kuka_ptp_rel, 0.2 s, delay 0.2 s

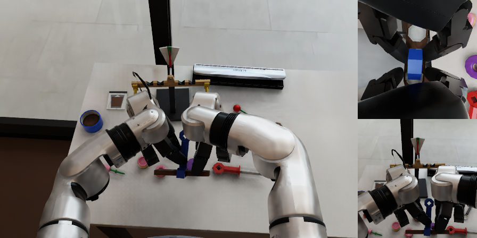R joints -85 -19 89 26 13 76 70, 234 -37 98, -85 28 -44, 43 -9 -90, 37, tips -14 51 127, -13 95 123, -48 37 56. L joints -68 18 -56 22 17 80 -82, 249 -3 103, -68 -69 -24, 41 -9 -91, 14, tips 20 74 120, 23 95 125, 51 42 48. Camera 0 -6 709, 50 1 -86, 1 -100 -1

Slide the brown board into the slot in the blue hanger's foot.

R: PTP_REL {A1 0.14, A2 0.20, A3 -0.05, A4 -0.01, A5 -0.10, A6 0.75, A7 -0.34}
R: GRIP(0.0)
L: PTP_REL {A1 -0.16, A2 -0.04, A3 0.01, A4 -0.08, A5 -0.04, A6 0.10, A7 -0.17}
L: GRIP(0.0)
